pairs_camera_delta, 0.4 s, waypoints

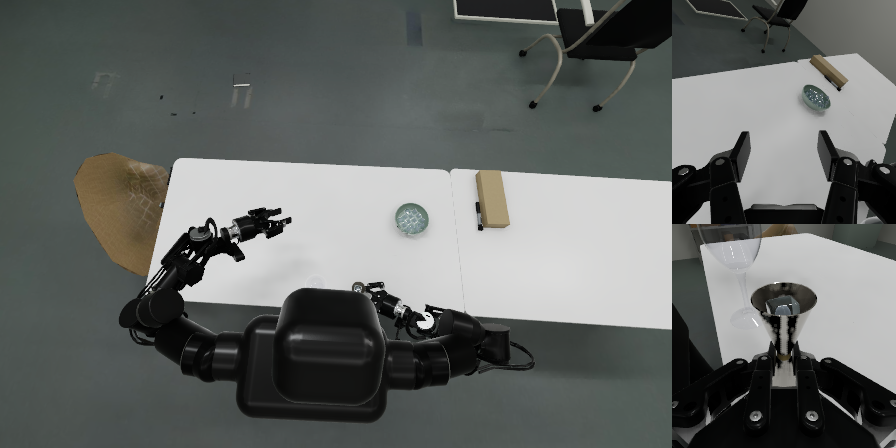R 74 243 1152, -82 -29 49, 47 -82 31, 20. L -169 -28 1035, 80 -31 52, 60 48 -64, 63. Camera 1212, 2 -34 -94

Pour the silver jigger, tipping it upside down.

R: position x=-3 y=-9 z=-15 rotation rx=-0.1 ry=+0.0 rz=+0.0 grip=-20 | L: position x=+0 y=+0 z=+0 rotation rx=+0.0 ry=+0.0 rz=+0.1 grip=+1
